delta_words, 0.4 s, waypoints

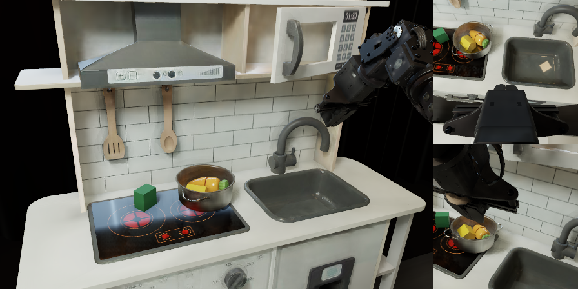R 178 166 518, -28 78 56, 89 0 45, 0. Camera 466, 1 39 92, 100 -3 0

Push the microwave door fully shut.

R left 14 up 70 away 62 tipaway 19 ccw 1 tipleft 10 open 1
